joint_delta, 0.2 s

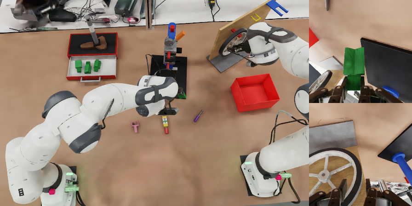R joints 11 3 -6 -134 72 157 99, 607 -440 220, 49 42 -76, -47 86 18, 39. L joints -73 41 19 -93 133 175 -11, 423 -135 119, 57 -55 -61, 24 82 -52, 25. Camera -164 24 1267, 41 -2 -91, -6 -100 -1

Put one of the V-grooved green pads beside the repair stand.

R500500500500500500500499 L511523478539558500533475
